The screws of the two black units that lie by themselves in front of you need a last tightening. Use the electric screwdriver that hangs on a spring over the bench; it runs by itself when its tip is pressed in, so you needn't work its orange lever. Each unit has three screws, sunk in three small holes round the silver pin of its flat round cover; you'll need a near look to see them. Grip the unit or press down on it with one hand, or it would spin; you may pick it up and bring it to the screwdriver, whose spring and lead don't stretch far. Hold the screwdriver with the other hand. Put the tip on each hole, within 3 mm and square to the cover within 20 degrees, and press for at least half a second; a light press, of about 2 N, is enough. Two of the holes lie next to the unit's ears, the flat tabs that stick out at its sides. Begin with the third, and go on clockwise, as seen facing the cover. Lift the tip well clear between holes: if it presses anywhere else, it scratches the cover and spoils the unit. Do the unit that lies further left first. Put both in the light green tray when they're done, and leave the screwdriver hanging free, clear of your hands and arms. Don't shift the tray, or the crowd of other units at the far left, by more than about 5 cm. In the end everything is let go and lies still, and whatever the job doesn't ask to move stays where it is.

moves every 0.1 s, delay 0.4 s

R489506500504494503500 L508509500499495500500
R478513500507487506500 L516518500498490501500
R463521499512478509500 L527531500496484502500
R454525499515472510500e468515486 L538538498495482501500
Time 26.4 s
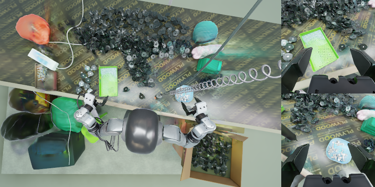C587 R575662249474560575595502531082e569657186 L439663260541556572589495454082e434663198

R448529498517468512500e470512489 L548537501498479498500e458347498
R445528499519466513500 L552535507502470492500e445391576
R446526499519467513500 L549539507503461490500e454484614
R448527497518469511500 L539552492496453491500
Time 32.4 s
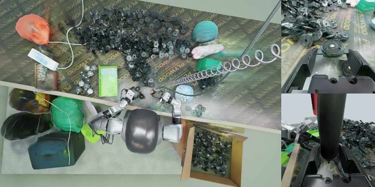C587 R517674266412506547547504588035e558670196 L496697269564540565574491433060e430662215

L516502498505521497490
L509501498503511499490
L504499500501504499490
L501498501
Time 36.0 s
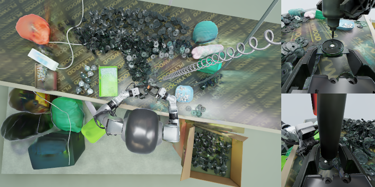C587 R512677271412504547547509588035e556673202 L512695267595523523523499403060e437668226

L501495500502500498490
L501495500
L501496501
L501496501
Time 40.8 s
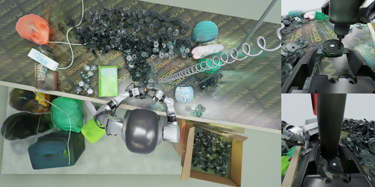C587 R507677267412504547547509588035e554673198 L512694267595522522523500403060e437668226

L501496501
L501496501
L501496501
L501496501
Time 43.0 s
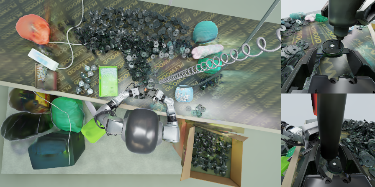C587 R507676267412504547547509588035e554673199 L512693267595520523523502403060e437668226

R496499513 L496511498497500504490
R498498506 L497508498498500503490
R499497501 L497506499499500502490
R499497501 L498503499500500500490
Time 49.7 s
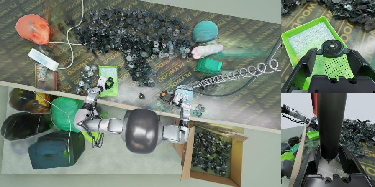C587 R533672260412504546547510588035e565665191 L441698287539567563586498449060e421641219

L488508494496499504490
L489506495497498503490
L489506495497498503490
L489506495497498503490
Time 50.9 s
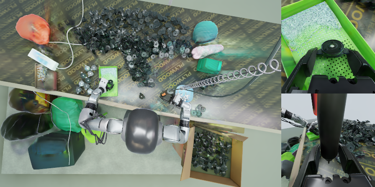C587 R534672260412504547547509588035e565664192 L438709285535572560587498451060e423647220

L500499500500500500514
L500499500500500500513
L501499500500500500510
hold
hold
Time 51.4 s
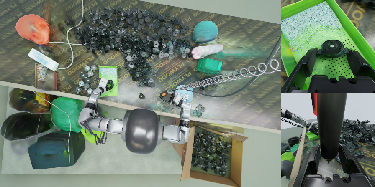C587 R534672260412504547547509588035e565664192 L438709285535572560587499451060e423647220

hold
L500487497
L500474495
L513459493501506499500
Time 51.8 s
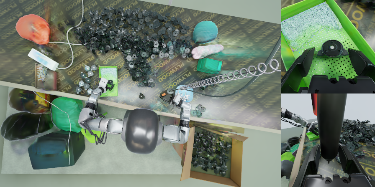C587 R534672260412504547547509588035e565664191 L438708285535572560587499451071e422646220

L528452495502511496500
L550465496503521494510
L568474505507528492510e501500509
L571488499505532494506
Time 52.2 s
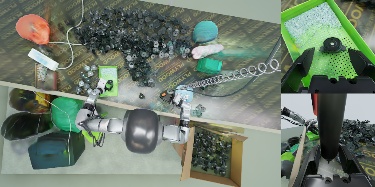C587 R534672260412504547547509588035e565664191 L437704282533575558586500450071e421641219

L565506483499533499500
L562511479497536502500
L562511480498540503500
L554511481500543507500
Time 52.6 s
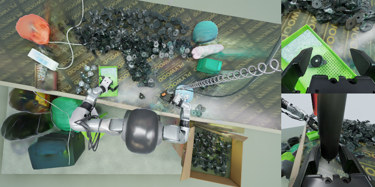C587 R534672260412504547547509588035e565664191 L454690283552568551570500429081e421632222

L545512481501545510500
L530513483503544514500
L523512485504545515500
L514511487506544516500
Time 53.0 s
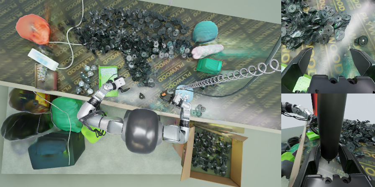C587 R534672260412504547547509588035e565664191 L479690279571566524531502405081e424644230

L510509489507545516500
L507508490508544516500e528503527
L507507491509545516500
L506507491510545514500
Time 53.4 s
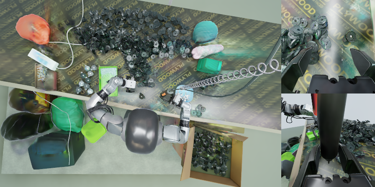C587 R534672260412504547547509588035e565664191 L491692274565576490476508403081e432650242

L506505492510546513500
L508505490510546510500
L509504489511547508500e528489518
L509505487511547505500e525488515
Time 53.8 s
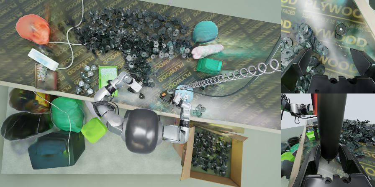C587 R534672260412504547547509588035e565664191 L495694271539587470429508430081e442651252

L509505485511548503500
L511506482509548500500
L511504484510549499500
L511503486510547499500
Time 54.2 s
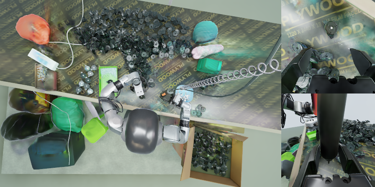C587 R534672260412504547547509588035e565664191 L498696267511594468402504479081e452650258

L510502487510545499500e523489507
L508501489508535499500e519486507
L506501491506528499500
L504502493502516500500
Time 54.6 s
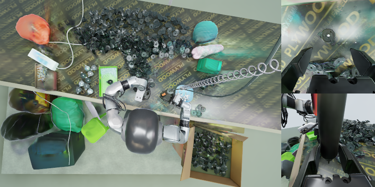C587 R534672260412504547547509588035e565664191 L501698261496597477406504535081e460648261

L503500497501509500500
L503498500501503500500
L503497501
L503497501
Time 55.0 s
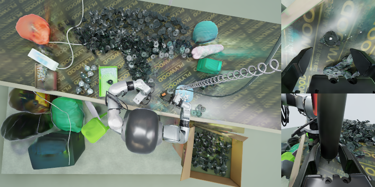C587 R534672260412504547547509588035e565664191 L503699257490599488427501568081e465646263

L503497501
L502498500
hold
hold
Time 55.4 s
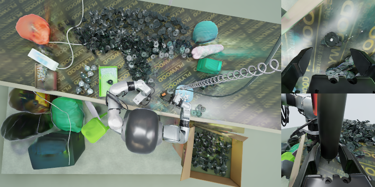C587 R534672260412504547547509588035e565664191 L504699257490599488429501570081e466646263

hold
hold
L500510501500502500500
L500520502500504500500
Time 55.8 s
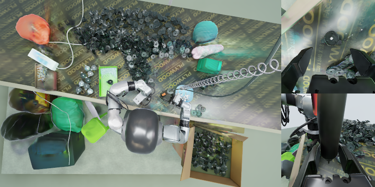C587 R534672260412504547547509588035e565664191 L504699257490599489430501571081e467646263

L498528502501504501500
L495530502501503501500e505510496
L495527502e503508497
L494524501
L496515500
L497508501
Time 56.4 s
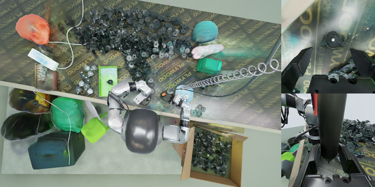C587 R534672260412504547547509588035e565664191 L505705256490599489433502574081e468648262

L498503501
L498502500
L498502499
L498502499
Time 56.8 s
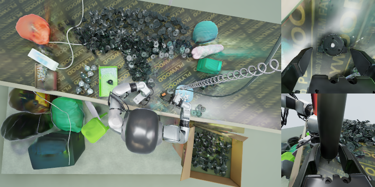C587 R534672260412504547547509588035e565664191 L504711257490599490433501574081e469651261

L498502499
hold
hold
hold
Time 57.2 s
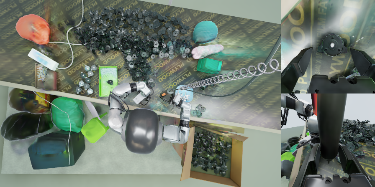C587 R534672260412504547547509588035e565664191 L504712257490599490433501575081e469651261

hold
L499501500500500500489
L499502500500500500489
L500501501500500500460
L500500500500500500460
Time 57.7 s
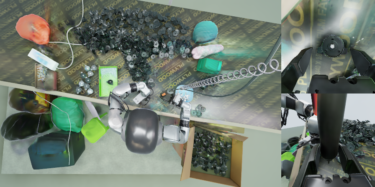C587 R534672260412504547547509588035e565664191 L503712256489599490434501575081e469651261

L500500501500500500460
L501500500500500500460
L500500500500500500460
L500492500500498500490
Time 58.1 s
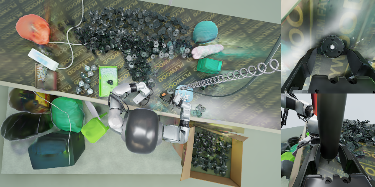C587 R534672260412504547547509588035e565664191 L503713256489599490434500575061e469651260

L500483500500496500490
L501484500499483500490
L502490499498471499490
L501494500498461499490
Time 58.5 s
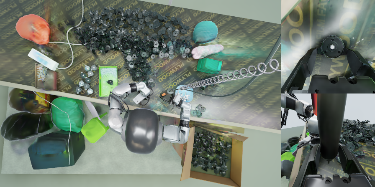C587 R534672260412504547547509588035e565664191 L503713256489599490434501575060e469651260

L502495499498457499490
L503495500499455499490e481500497
L503495500499454499490e483499497
L502496500499454500490
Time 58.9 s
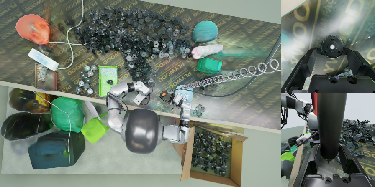C587 R534672260412504547547509588035e565664191 L502709257491599487418500558060e464650261

L502497499498455499490
L502497500499454499490
L502497502499454499490
L502497502500454499490
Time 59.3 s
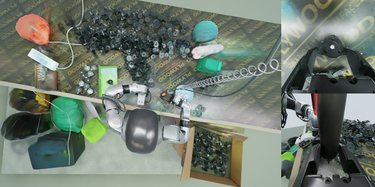C587 R534672260412504547547509588035e565664191 L502708257497599484401500514060e458651260

L501498503501453499490
L501498503501454499490e503510495
L502498504501454499490e507512495
L501499502500458500490
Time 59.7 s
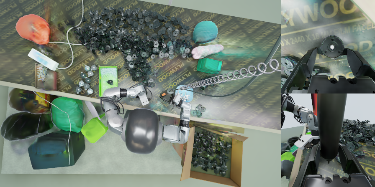C587 R534672260412504547547509588035e565664191 L502708256507598482411499455060e453655256

L501500500500461500490
L499502504501471500490
L499505503501480499490
L499509504502490499490
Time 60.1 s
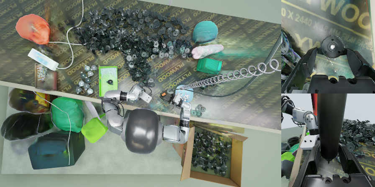C587 R534672260412504547547509588035e565664191 L503708257515598488447498415060e454659253

L501512503502495499490
L501508503
L502503502
L502499502
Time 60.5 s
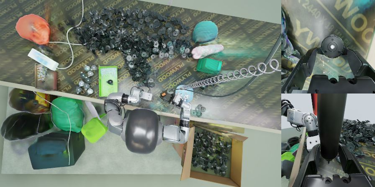C587 R534672260412504547547509588035e565664191 L502710256518598493477497403060e457664251

hold
L502499501
L502500501
hold
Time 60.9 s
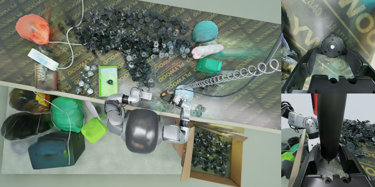C587 R534672260412504547547509588035e565664191 L502712257518598494480498402060e457666249

hold
hold
hold
hold
L500500500500500500515
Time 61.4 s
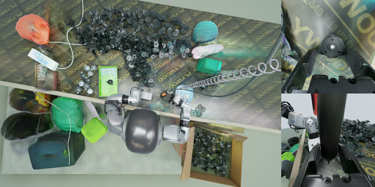C587 R534672260412504547547509588035e565664191 L502712257519598495480499402060e457666249

L500500500500500500515
L500500500500500500512
hold
hold
hold
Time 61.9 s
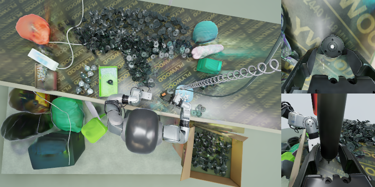C587 R534672260412504547547509588035e565664191 L503712257519598495480499402067e457666249

hold
L500499499499500494508
L501498499497500487508
L503495499496500478505
L506492501495500471500
L507493501495500468500
L509494503496500466500
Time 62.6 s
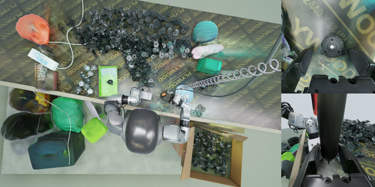C587 R534672260412504547547509588035e565664191 L502713257522597494481498402079e455667246

L509496504496499467500
L507497503496499468500
L504498503497499475500
L503499502497499482500
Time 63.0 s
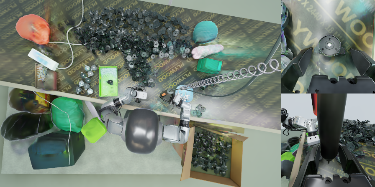C587 R534672260412504547547509588035e565664191 L503713256551585488482497402081e444670235

L501500500497499491500
L499500498498499496500
L498501497
L499501497
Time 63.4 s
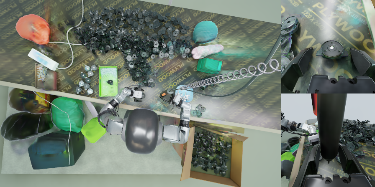C587 R534672260412504547547509588035e565664191 L505712257577562486482500402081e441671227

L499501497
L498501497
L499501498
L499501498
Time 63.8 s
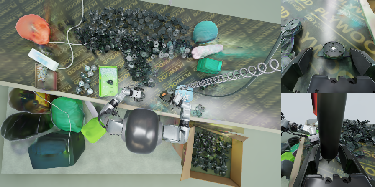C587 R534672260412504547547509588035e565664191 L506712257581558486482501402081e442672227

L499501498
L499501499
hold
hold
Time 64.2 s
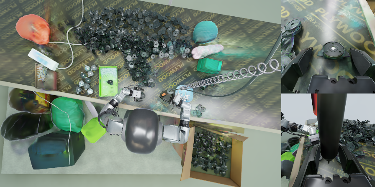C587 R534672260412504547547509588035e565664191 L506712257581557486483500401081e442672227

L499501499499500500460
L499501499499501500460
L500500500500500500460
L501498501501500500460
L501499501501500500460
